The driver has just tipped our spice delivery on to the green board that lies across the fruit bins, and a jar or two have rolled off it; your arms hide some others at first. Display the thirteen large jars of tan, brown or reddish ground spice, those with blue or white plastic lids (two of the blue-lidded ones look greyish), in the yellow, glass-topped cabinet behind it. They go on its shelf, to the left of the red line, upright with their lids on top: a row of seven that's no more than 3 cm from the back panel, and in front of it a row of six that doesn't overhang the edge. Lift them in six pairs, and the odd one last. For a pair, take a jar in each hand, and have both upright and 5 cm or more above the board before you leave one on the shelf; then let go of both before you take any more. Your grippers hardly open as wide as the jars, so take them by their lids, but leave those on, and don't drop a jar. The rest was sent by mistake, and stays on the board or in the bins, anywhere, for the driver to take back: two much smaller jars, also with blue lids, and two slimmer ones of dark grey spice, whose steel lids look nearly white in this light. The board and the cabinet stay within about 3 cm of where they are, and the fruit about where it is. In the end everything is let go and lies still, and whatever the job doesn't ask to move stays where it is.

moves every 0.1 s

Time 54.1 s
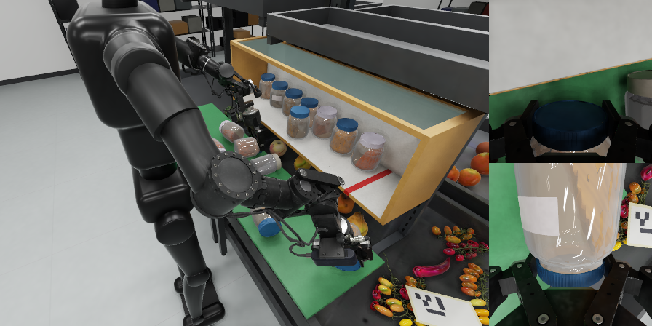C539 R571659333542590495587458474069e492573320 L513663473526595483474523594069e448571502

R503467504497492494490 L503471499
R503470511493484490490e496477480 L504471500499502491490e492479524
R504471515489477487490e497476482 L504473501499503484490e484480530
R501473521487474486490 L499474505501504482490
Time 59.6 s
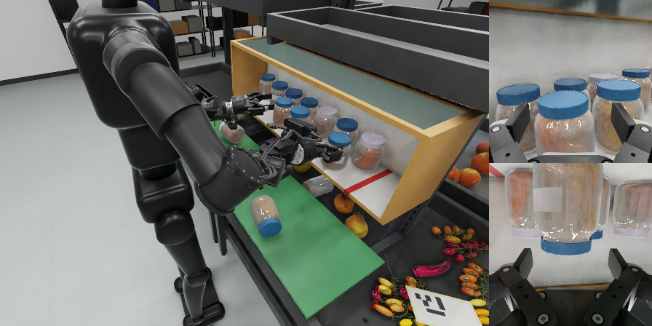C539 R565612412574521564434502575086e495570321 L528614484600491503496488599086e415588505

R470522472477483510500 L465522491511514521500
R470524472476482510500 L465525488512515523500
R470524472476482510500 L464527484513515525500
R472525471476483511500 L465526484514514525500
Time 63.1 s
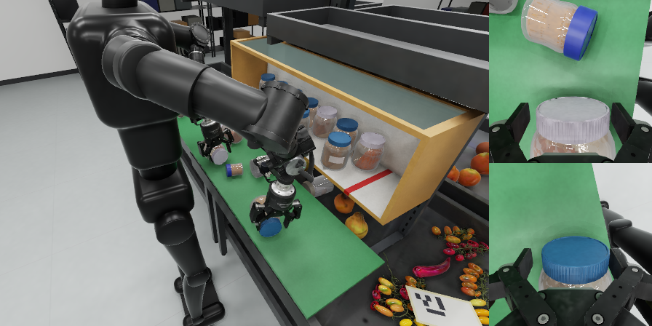C539 R517664367484599499403484482086e513552336 L474664457524597493584483552086e453559504

R497510499500500500460e503501509 L501510499500500500460e509498489
R499503500500500500460e503496506 L502502500501501499460
R503499500500499499460 L501500500500500500460
R502499501501499499460 L501500500500500500460
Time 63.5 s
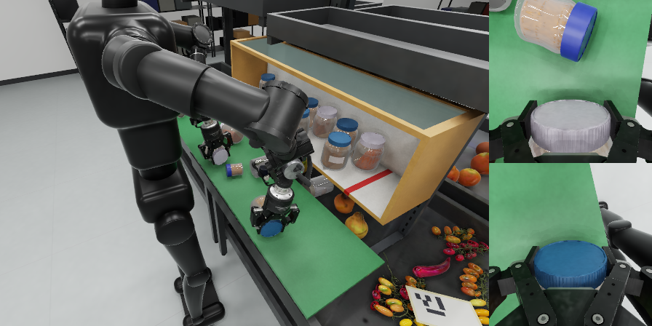C539 R516666367484599499403484482071e514552338 L474666457524597493584483551072e455559502

R502499501501500499460 L501500500500500500460
R501499501501500500460 L501500500500500500460
hold
hold
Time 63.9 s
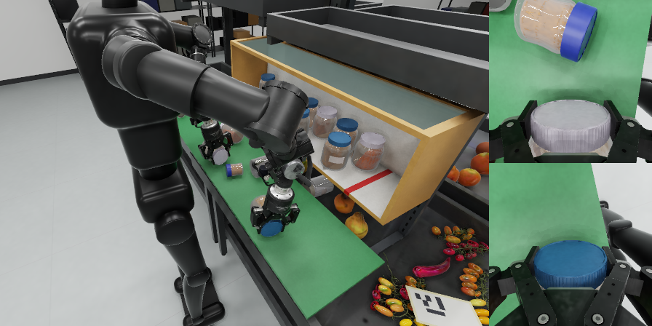C539 R516666367484599500403484482071e513551337 L474666457524597493584483551072e455558502

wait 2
R500489501 L501495500
R500478500 L501490500
R501471503501503500490 L501484499
R501469506502507501490e502471496 L500480499
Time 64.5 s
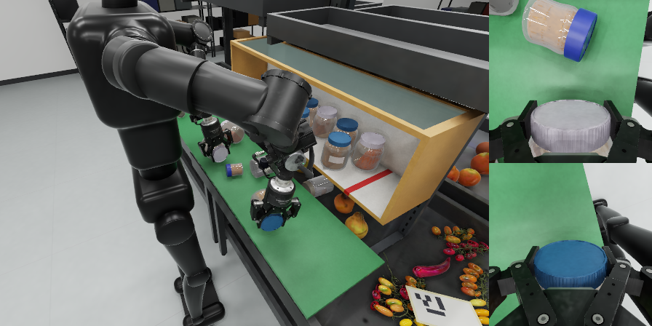C539 R515658368483599501402483485071e513546334 L474661457524597493584483551072e456555503

R499476513506517504490e500478494 L501479500e507477500
R500483516508525505490 L503479501498499498490e506474500
R499484519510528506490 L508481505495498495490
R498481520510529508490 L509484507492496493490
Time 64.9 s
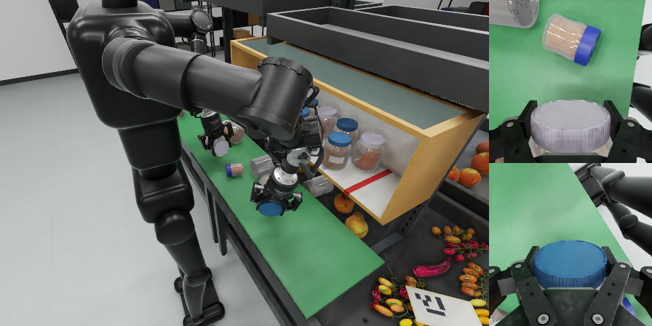C539 R515649376478596520405475518071e512541329 L476654457529595488582482554072e455548506

R498482521510528510490 L509485509491495492490
R499484522511527511490 L509484509490494492490
R500484521511527512490 L510483510490492491490
R501484521511527513490 L511481511491491489490
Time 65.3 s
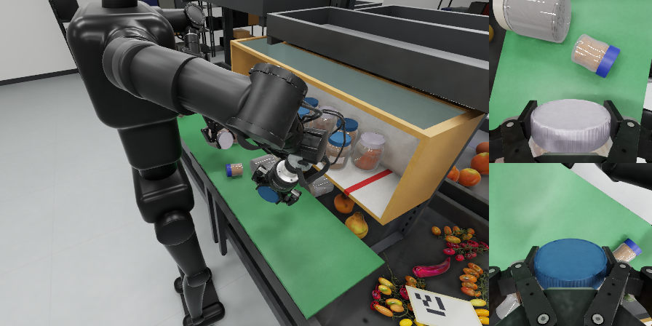C539 R516641386476586545424454547071e508542324 L481647461544588479574479564072e447545515

R502484522512526514490 L511481512492491488490
R503485522512525514490 L511482513492491488490
R504485522513524515490 L511483513492490488490
R505485521514524515490 L512483513493490488490e472509516
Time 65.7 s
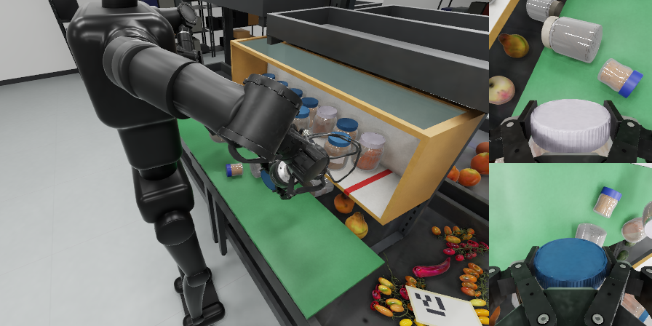C539 R519633396479571568456431558071e506544320 L487640466562575477560474575072e438545521

R505485521514523516490 L511483513493490488490e471512515
R505485520514522517490 L512482514492489487490
R506486521515522517490 L511482515493489487490
R507486521516522517490 L512482515494489487490
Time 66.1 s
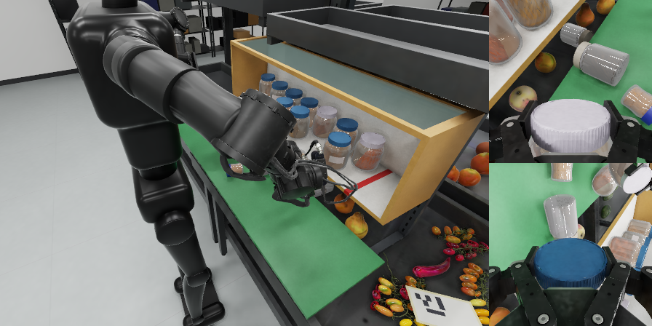C539 R523627403490550586494414550071e504549319 L492632472578560481543471586072e428550525

R507487520516521517490e489522494 L512483515494489487490e473517506
R508487519517521517490e487525494 L512484516494490487490e464524506
R508488518517521518490 L510486519494489487490
R509488518517520518490 L510486519494488487490
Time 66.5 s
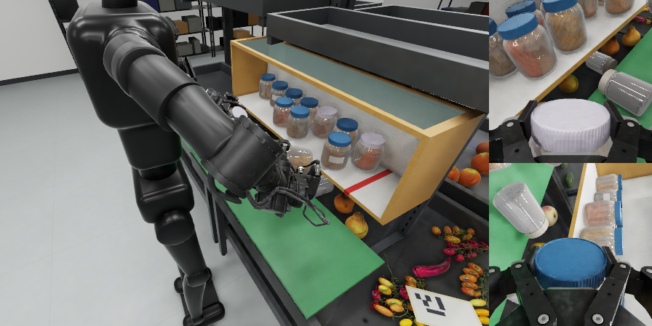C539 R528622409506531595524407529071e500556317 L497626477589543488527471592072e418557527

R510487519518520518490 L510486519494488488490
R510487519518520518490e482530499 L510487520494488488490
R510488518518519519490e479532500 L510487521494489487490
R512487517519519519490 L510487520494488487490
